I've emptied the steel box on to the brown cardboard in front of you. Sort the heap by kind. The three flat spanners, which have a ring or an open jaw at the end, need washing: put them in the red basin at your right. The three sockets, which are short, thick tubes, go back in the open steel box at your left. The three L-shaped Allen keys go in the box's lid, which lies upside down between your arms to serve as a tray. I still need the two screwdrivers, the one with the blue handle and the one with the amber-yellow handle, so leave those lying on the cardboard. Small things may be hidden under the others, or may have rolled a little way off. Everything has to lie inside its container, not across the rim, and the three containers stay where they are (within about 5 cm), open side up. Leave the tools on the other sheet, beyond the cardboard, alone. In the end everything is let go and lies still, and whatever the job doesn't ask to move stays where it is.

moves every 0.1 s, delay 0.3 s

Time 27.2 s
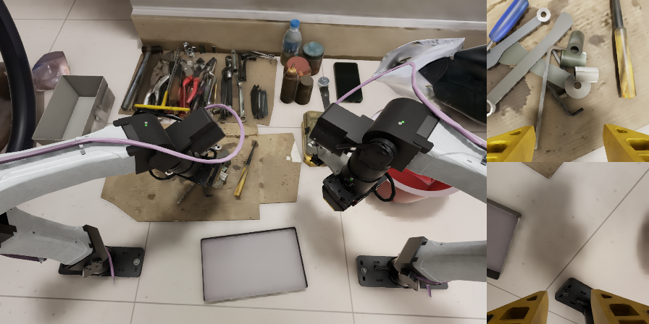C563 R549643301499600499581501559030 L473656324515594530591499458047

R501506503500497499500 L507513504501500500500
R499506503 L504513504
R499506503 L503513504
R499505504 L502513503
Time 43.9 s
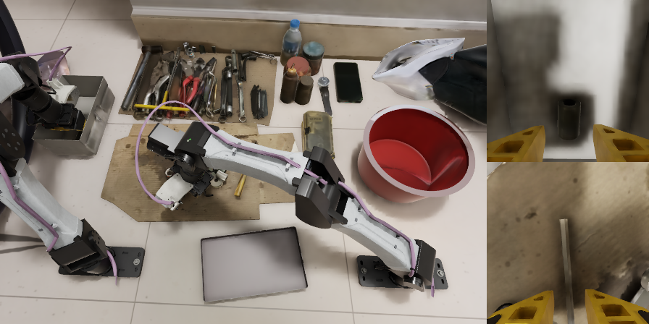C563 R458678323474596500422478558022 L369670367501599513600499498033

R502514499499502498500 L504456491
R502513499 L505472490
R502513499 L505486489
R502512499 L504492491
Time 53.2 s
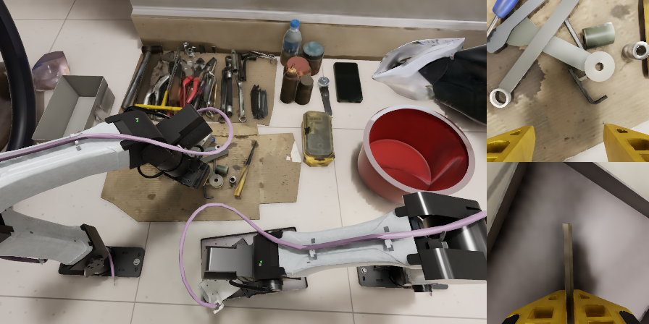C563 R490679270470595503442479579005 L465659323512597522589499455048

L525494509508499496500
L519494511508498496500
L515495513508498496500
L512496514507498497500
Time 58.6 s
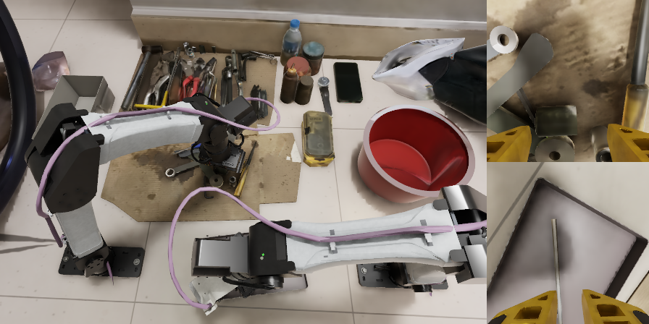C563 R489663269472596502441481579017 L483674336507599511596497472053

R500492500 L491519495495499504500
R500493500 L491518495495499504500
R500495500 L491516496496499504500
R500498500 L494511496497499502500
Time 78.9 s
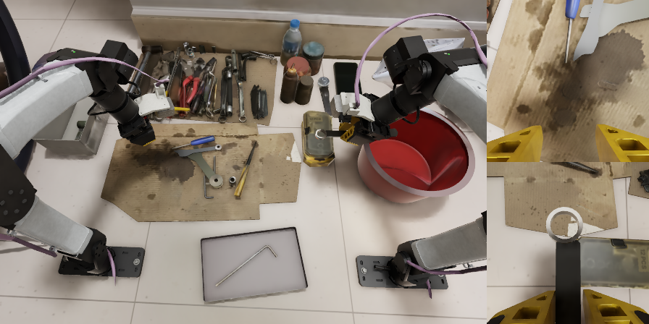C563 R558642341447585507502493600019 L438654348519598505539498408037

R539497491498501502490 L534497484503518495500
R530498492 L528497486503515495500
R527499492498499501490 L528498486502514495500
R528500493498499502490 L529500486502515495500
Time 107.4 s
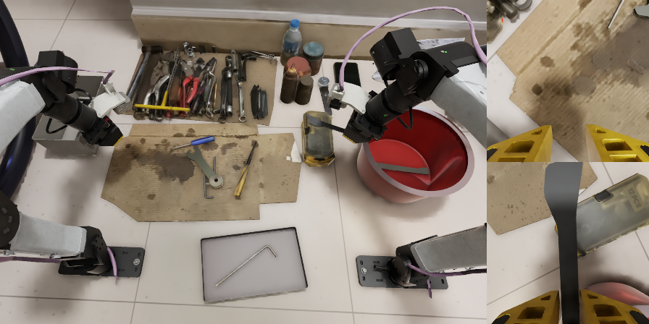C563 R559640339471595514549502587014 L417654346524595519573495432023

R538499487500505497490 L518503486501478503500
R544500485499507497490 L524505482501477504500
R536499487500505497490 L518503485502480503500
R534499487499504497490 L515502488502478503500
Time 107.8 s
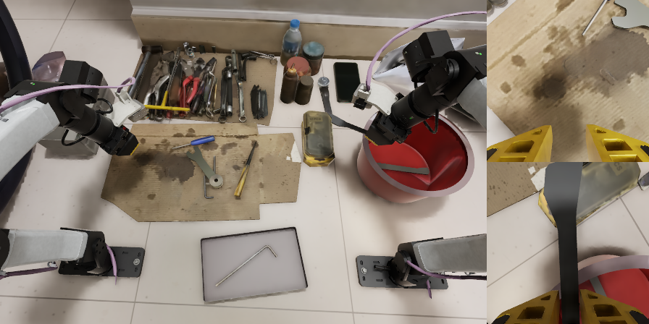C563 R572639337474595516558502582014 L427654339520596520581495441023

R536500486499504497490 L517503488502477503500
R543501485499506497490 L523504484502476503500
R534501486499504497490 L517503487503480502500
R529508487499503497490 L515503489504477502500
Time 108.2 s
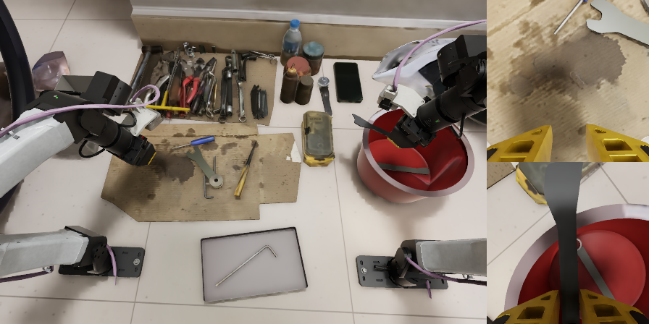C563 R584639335477596518565501576014 L436654333516597521588496452023

R529516487498504498490 L517503489504476503500
R534522487498506498490 L524505485504475503500
R528516492500505497490 L516505490504479502500
R517523497502502497490 L515505494504477502500
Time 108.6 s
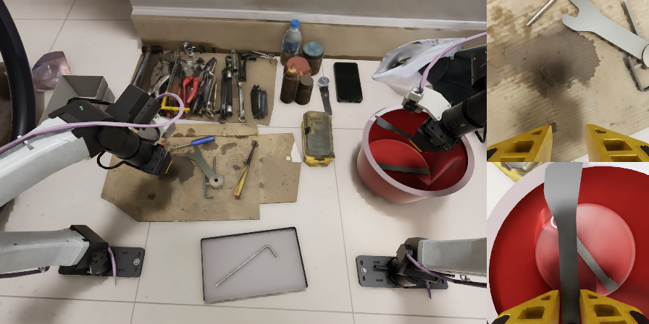C563 R595641332480596518572502569014 L446655326513597521593496463023

R509532499502502497490 L518504495505476502500
R508542499501503497490 L526506492505476502500
R509530501502503496490 L520503495506480501500
R509528506504502495490 L517505499506479501500
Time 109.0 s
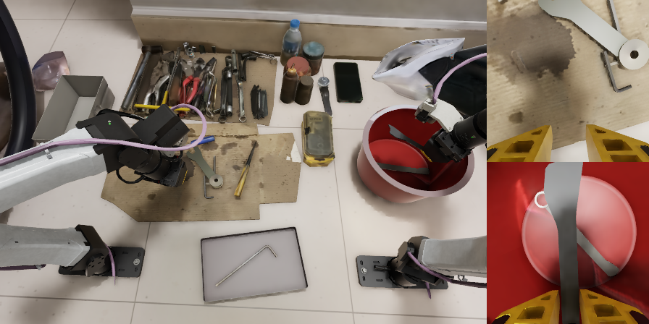C563 R602650329481597517577504564014 L455658320508598521597497477023

R508528507504502496490 L516507502507480500500
R506532504503501497490 L518509503507481501500
R505529503502501497490 L516509502507484500500
R506523504502501497490 L512504506507486500500
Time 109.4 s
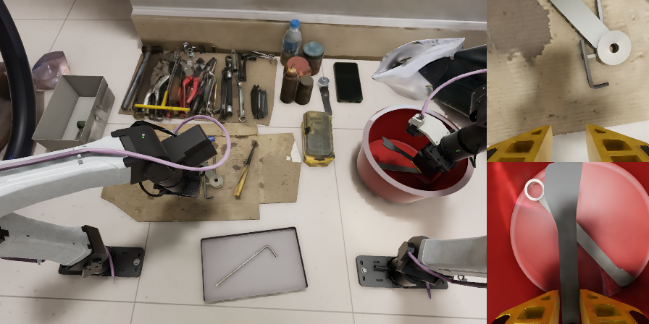C563 R603660329482597517578503563014 L463661315503598520600499491023

R506518504502501497490 L507504509508488499500
R505516503502501497490 L504504511508490500500
R504515501 L501505511508492500500
R504514500 L499507511507494501500
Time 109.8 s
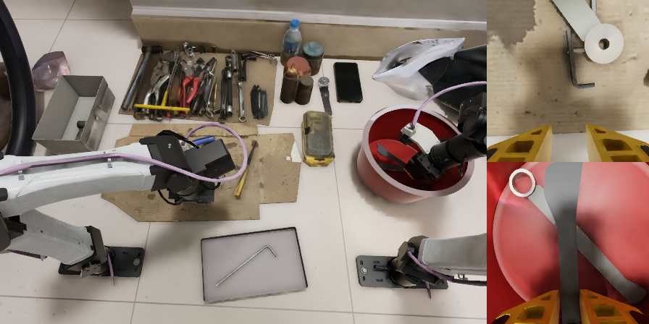C563 R603668329482597518578502563014 L468665312500598520600499501023

R504513500 L498507510507495502500
R504512500 L497509509506495503500
R503512499 L495510509506495503500
R503510498 L494508508506496503500
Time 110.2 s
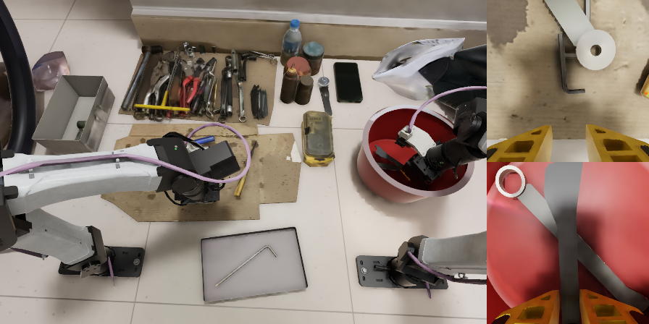C563 R603672330483597520578501563014 L470667313502598522600497505023

R503508498 L493505508506496503500
R503505498 L492504507506497503500
R503504497 L491504507506497504500
R502504496 L491504506506497504500
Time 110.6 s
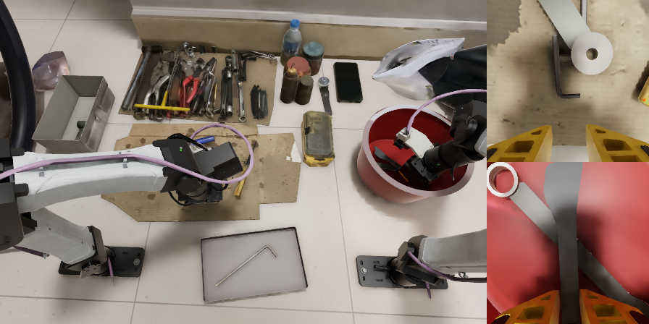C563 R603674330483597520578501563014 L471668314502598522600496507023

R502504496 L490504506505497504500
R502503497 L491503505505498504500
R502502498 L494501505504499503500
L497500504503499501500
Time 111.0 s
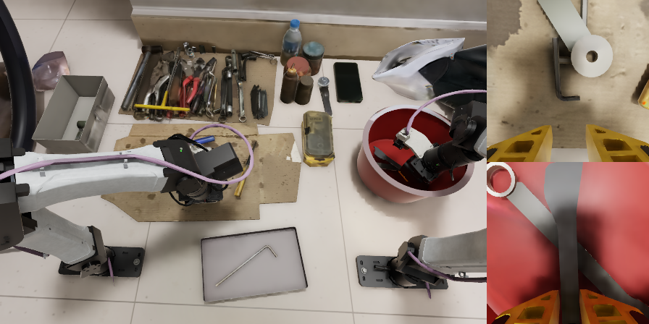C563 R604674330484597520578500563014 L471669314500597524600497509023

L499500502
hold
hold
hold
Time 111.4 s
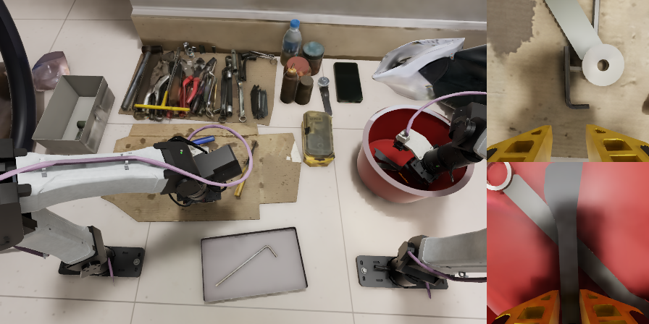C563 R604675330485597519578500562014 L469670316498596527600499510023

hold
R499499500500500501514 L500509502
R499499500500500501514 L500520504
R499499500500500501512 L500526506
L502528508
R499488500 L504523510
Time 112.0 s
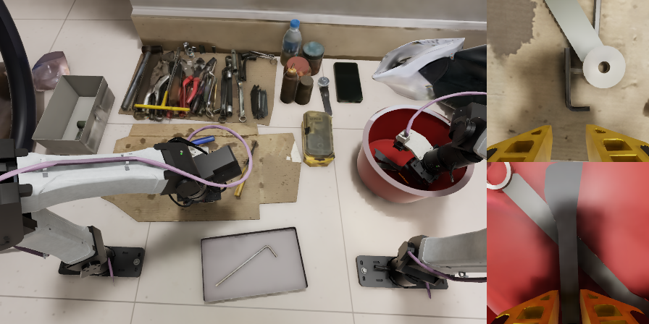C563 R604675330485597519578500562026 L469671316498596527600499510023

R499477500 L505519510
R499462502 L505514508
R499451502 L504510507
R498454499 L502508505
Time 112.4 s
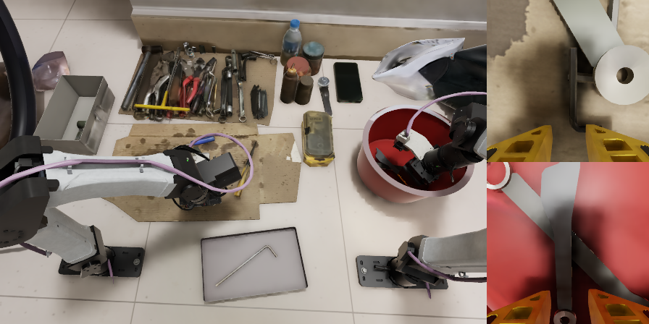C563 R604674329485597518579501562027 L468680317497596527599500510023

R496455495 L500506503
R495456492497499502500 L500504502
R495457492 L500504502
R496454493 L499504502
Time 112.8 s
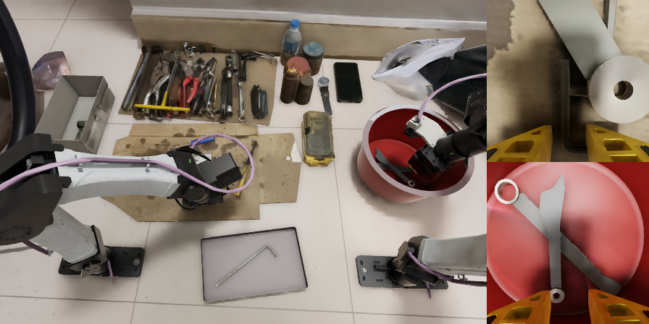C563 R605660332486597522579497562027 L469682318498596528599499510023

R495454491 L499504502
R495463491 L500504501
R495478491 L499504501498501500477
R494492491 L499504500498501500477
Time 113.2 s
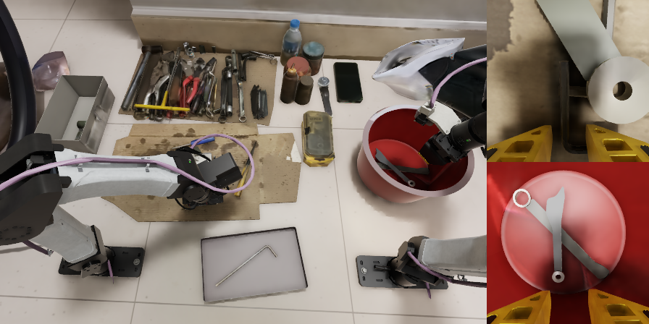C563 R606647332486597521579498562027 L469682319498596528600499509023

R495496493 L500505499498501500491
R497495496 L500504498
R497495498 L500504498
R498495499 L500504498
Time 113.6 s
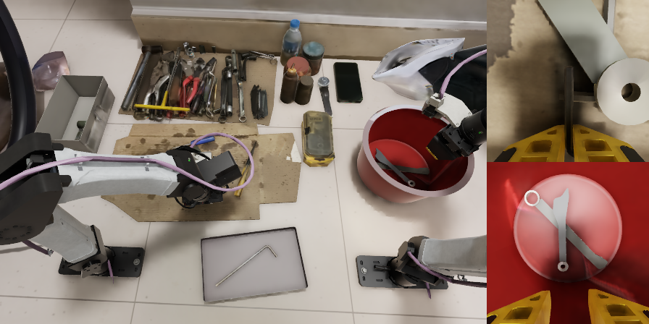C563 R605643330485597519579500562027 L469682319499596529600499509005

R498495500 L500499498
R498495500 L500494498
R499496500 L500484498
R499497500 L501474497
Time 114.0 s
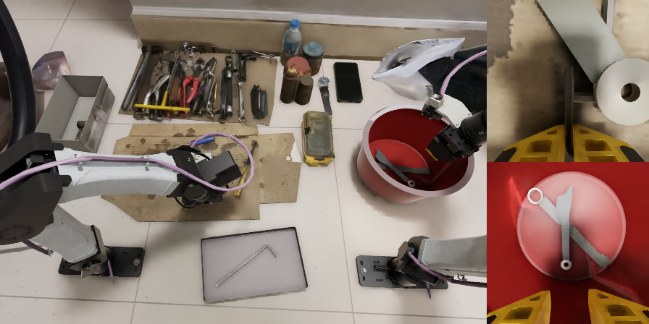C563 R605643330485597518579501562027 L469682319499596528600499509005

R499498500 L505464493
L510458490
L510458487
L507467488
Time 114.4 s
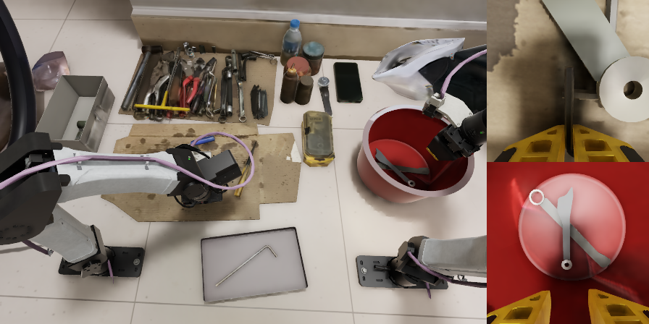C563 R604642330484597519579501562027 L469679319497596527600501509005

L504474488
L504477488
L507476487
L509475489501498497496
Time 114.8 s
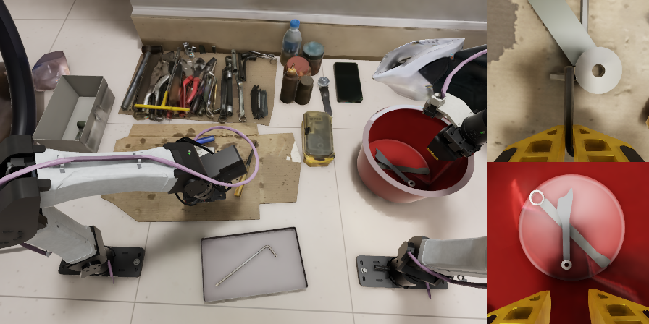C563 R604642330484597519578500562027 L471672317498596527600500508005

L508477491502498497496
L506478492502498497496
L506478492502498498496
L506477492502499498496
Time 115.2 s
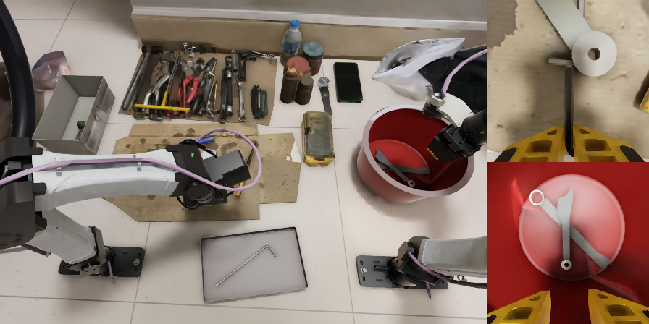C563 R604642330484597519578500562027 L473670314497597526600501508005

L506478495502499497496
L503482496502499498496
L501484498502498498496
L502484498502499498496
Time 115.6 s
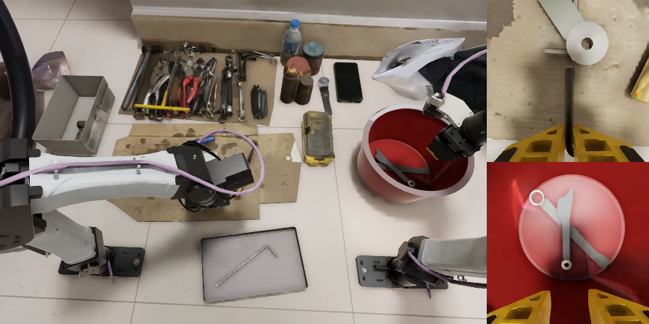C563 R604642330484597519578500562027 L475668312497597526600501508005

L503484499502499497496
L503484499502499497496
L503485499502499497496
L501489500
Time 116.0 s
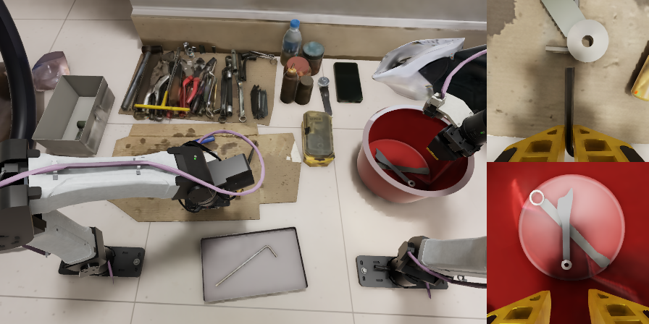C563 R604642330484597519578500562027 L474668311496597526600501509005

L500495500
hold
hold
hold
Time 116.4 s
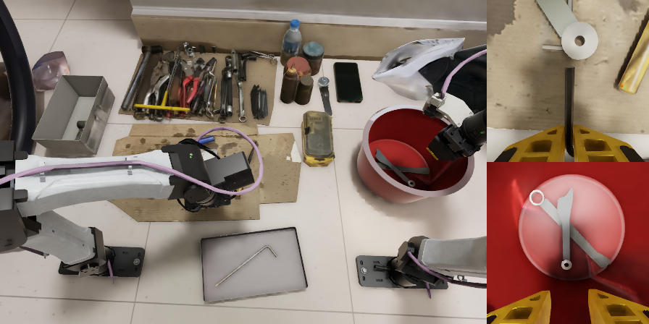C563 R604642330484597519578500562027 L475664311499596527600498510005

hold
hold
R486501500501500500530 L508500489500502500496
R473502501501500500530 L515500477
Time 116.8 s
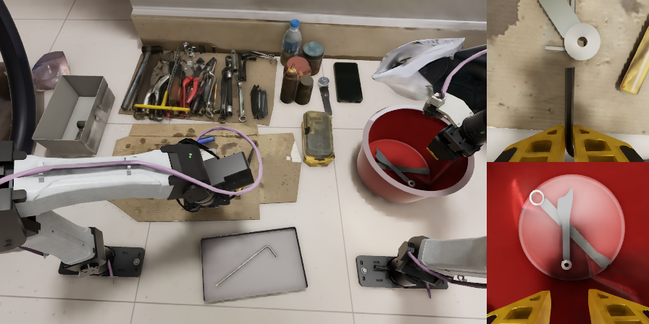C563 R604642330484597519578500562027 L475664311499596527599499510005

R460503501501501501516 L521501467500503500496
R457503503 L521504463499502501496
R458505504501504500500 L519507464499500503496
R474504505501506500500 L510507477499498503496
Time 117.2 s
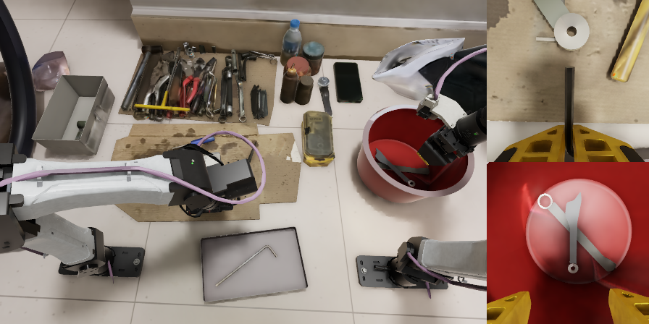C563 R597642329483597519576501565056 L480662305502596528600496505005

R475504506502506499500 L510507477499498503496
R472504507502507499500 L511508474499499503496
R462505507503505499500 L517509467499500503496
R472504507502505499500 L512510473
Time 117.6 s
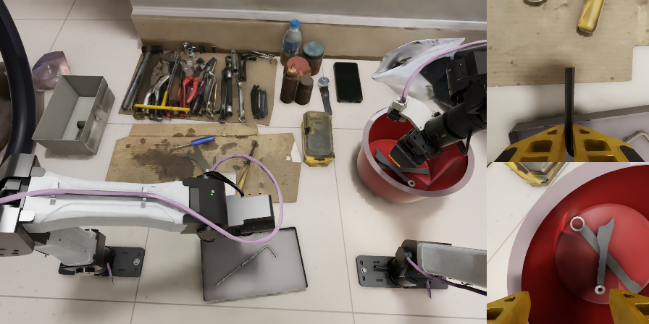C563 R585642329481596519576502565056 L486663294503596528600496503005

R474503508503507499500 L510513474499499503496
R471503509503507499500 L511515474499499503496
R461504509504505500500 L516518468499500503496
R472504509503505500500 L512516474499501503496
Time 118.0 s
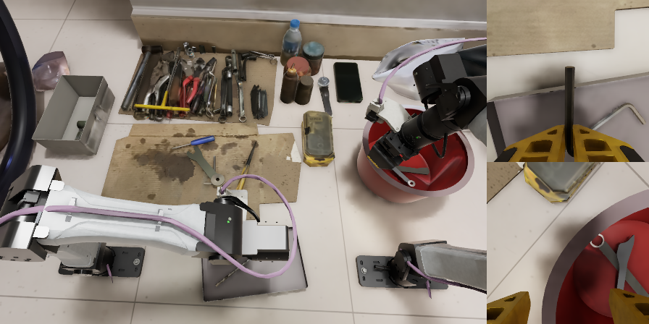C563 R574643329481596519576502565056 L492664285504596527600496500005

R472506511503506500500 L508521479499500503496
R468507511502506499500 L508525482499500503496
R458507511503505499500 L512531479
R469504512503505500500 L510526482
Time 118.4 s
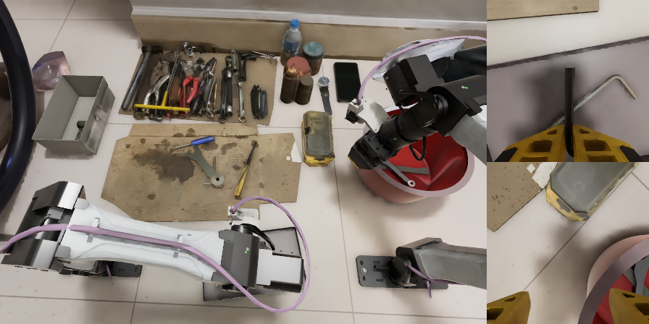C563 R563643329480596521576502565056 L497667275504596527600497497005

R470500515505507501500 L507524487
R465498517506506501500 L504522494499500500496
R454499516506505501500 L503526496
R464500515505504501500 L500525498
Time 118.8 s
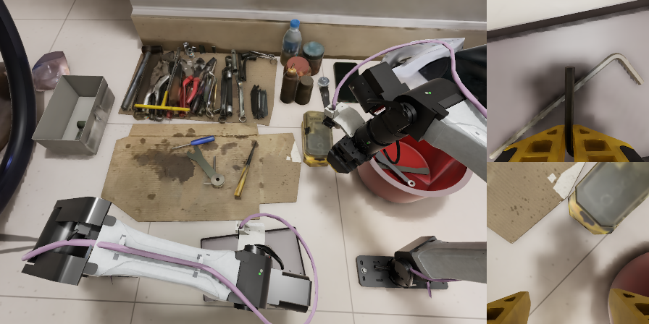C563 R552646328480596519576503565056 L499674270502596528600499496005

R466500515506506501500 L495522500499500504496
R464499516506506501500 L493517500500500504496
R453499515506504502500 L492514501500500504496
R463499515506504502500 L492514501500500505496
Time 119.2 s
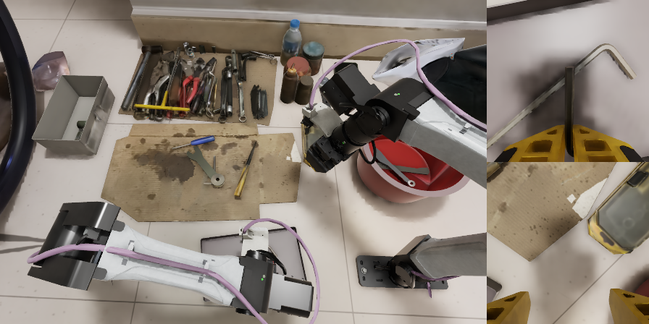C563 R541646329480596519576503565056 L502677269505596527600495496005

R464500514506505502500 L491514501500500505496
R462499514506505502500 L492513501500500504496
R452500514506504502500 L494509500499500503496
R462501513506504502500 L498503500
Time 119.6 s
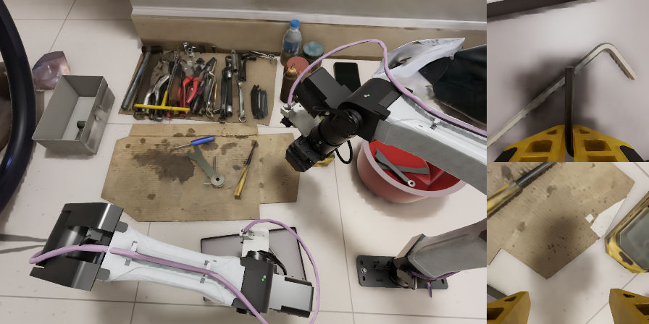C563 R530647329479596521576502565056 L502678269505596527600496496005

R463501513506504502500
R461501513506504502500 L501500498
R451500514506504502500 L501500498
R461502511505503502500
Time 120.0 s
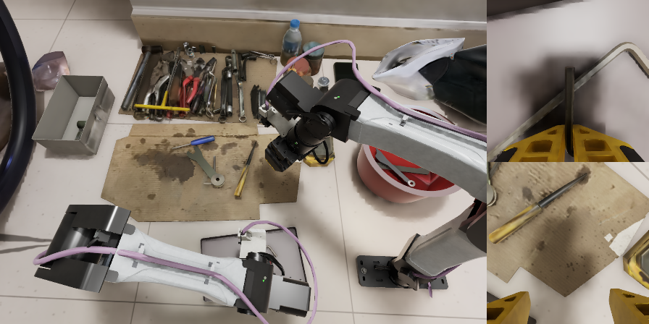C563 R519647330478595522576502565056 L500680270502596528600499496005

R463504511505504501500
R462505511505504501500
R453506512505504501500
R464507509504503501500
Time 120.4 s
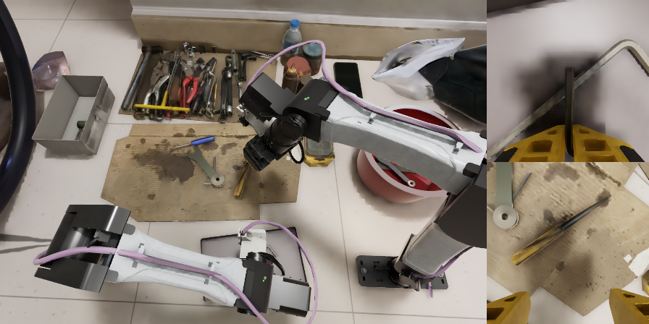C563 R507648331477594523576502565056 L500681269502596527600499496005

R466510509504503500500
R465511510504504500500
R455512512505503501500
R466513508504503500500
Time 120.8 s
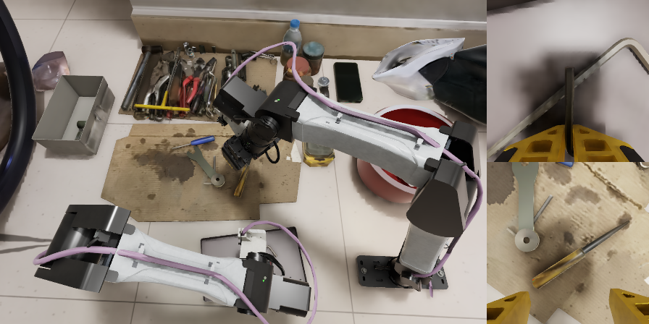C563 R495649332476594524576503565056 L500681269502596526600499496005

R469517508504503499500
R468519511504503499500
R459522514505503500500
R469521510504503499500
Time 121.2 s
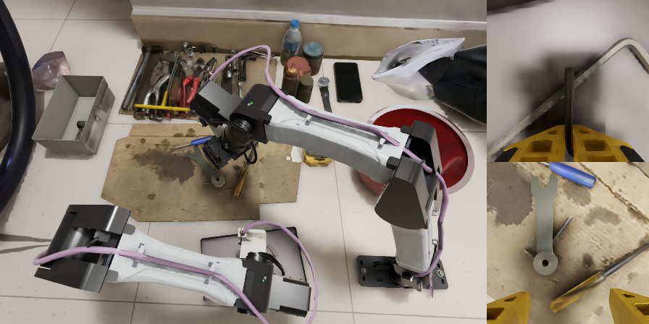C563 R484652333474593526576503565056 L500681269502596526600499496005

R476526509503503499500
R481525510503503499500
R479525513504503500500
R478525513505502500500
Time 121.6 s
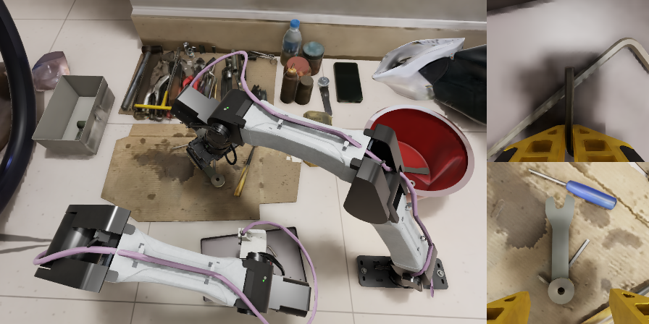C563 R474657336474593527576503565056 L500681269502596526600499496005

R481521511505502500500
R483517511505502501500
R484514510505502502500
R486514510505502502500
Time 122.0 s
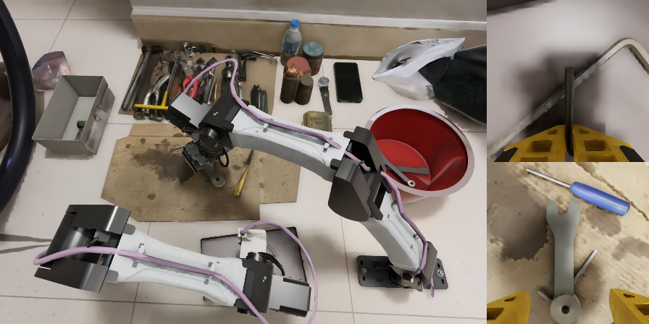C563 R471663338475593527576502565056 L500681269502596526600499496005

R487515510505502502500
R487516510505502501500
R488516510505502501500
R489517510504502501500
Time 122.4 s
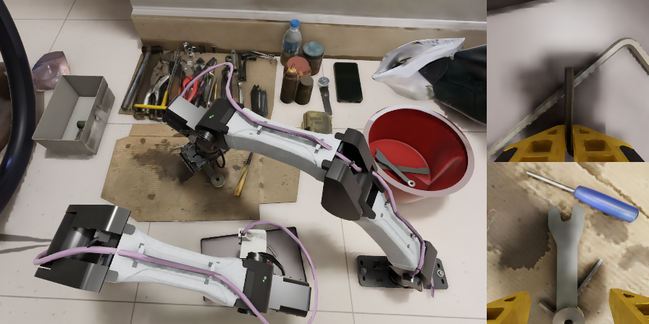C563 R469665339475593527576502565056 L500680269502596526600499496005

R490513509504502501500
R490510509504502501500
R491509508504502501500
R492508508504502501500
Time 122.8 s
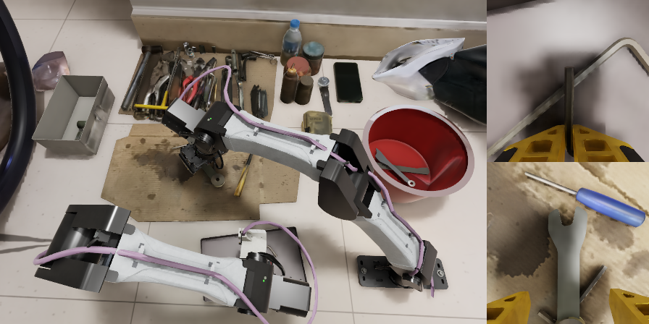C563 R468668339475593527576502565056 L500680269502596526600499496005

R493509507504502501500
R493509507504502501500
R494508506504502501500
R496506504
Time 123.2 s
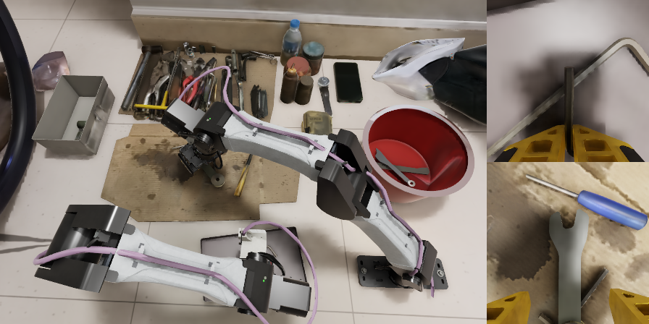C563 R467668340474592528576502565056 L500680269502596526600499496005

R497503501
hold
R500502499
R502502499
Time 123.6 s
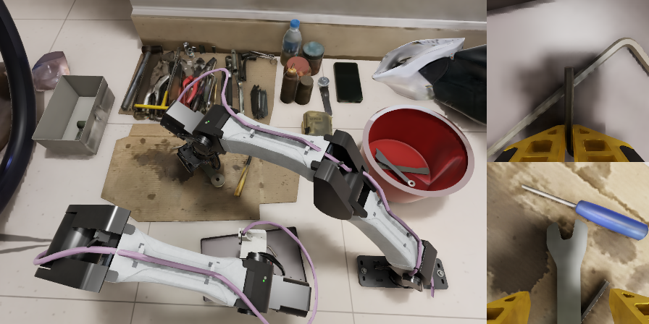C563 R466670342474591532577500563056 L500680269502596526600499496005

R503503499
R503503499
R502501499
hold
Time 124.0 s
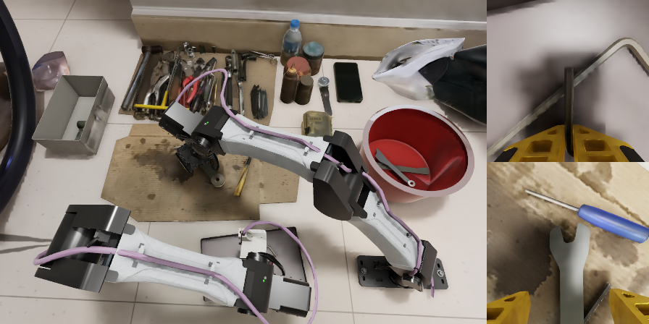C563 R465670342473591532577500563056 L500680269502596526600499496005

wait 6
R500508499497500498494 L500500500500500500514
R500518499495500496494 L499500500500500500514
R498524501494500496500 L500500500500499500511
R499529501494501496500
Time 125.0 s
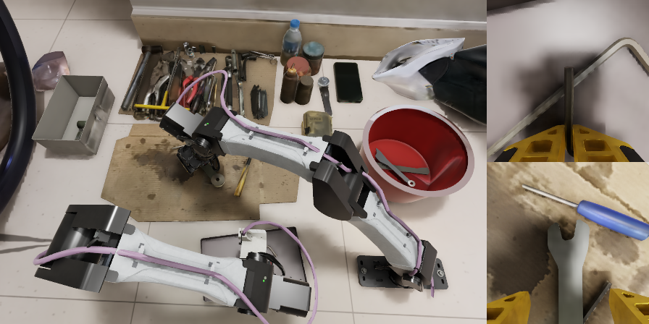C563 R466671341474591532577500563054 L500680269502596526600499496006

R500525501495501497500 L499485500
R499519502497500498500 L499471500
R498511503 L498458500
R497507503 L496450500
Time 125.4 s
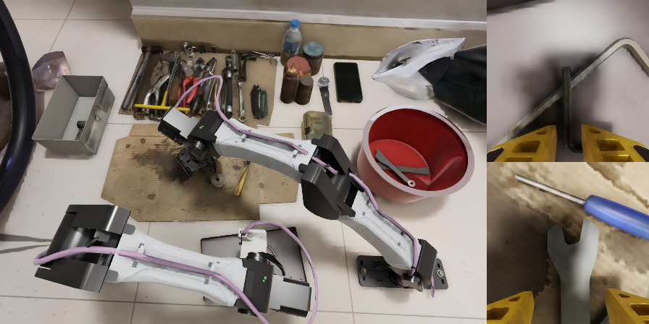C563 R464679341478593528577499563051 L500680269502596526600499496017

R498505503 L493451501
R499503502 L491463502
R499503502 L490477502
R499503502 L489488502
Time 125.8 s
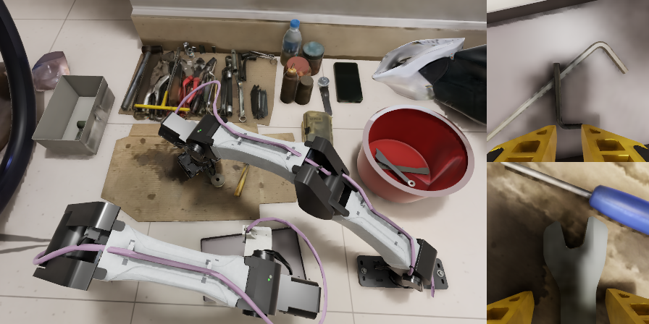C563 R464681342479594528577499563051 L503669269503596526600498496017

R499503502 L492490501
R500503502 L495491501
R500503502 L496491501
R501503502499500500460 L497491501
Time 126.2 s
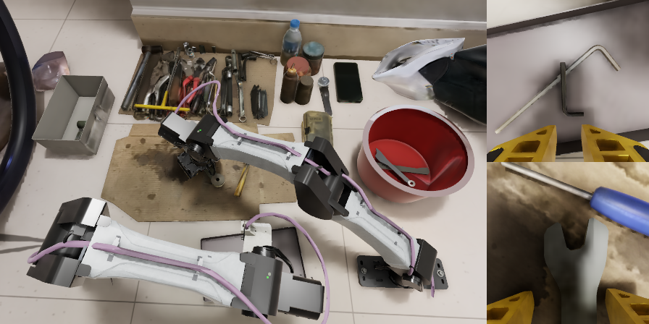C563 R463681342479594528577499563051 L501666269501596527600500496017

R501503502499500500460 L498493500
R502503500499500500464 L498497500
R502503500499500499464
R502503500499500499464 L499502500
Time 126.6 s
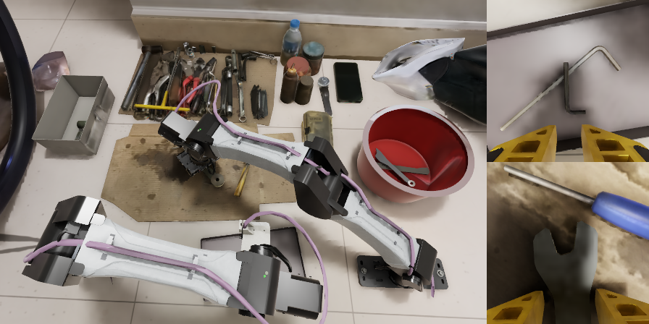C563 R463681342478594527577500563037 L501663269502596526600499496017

R502497500 L499502500
R502492500 L500502500
R503482500 L500502500
R503473499 L500502500
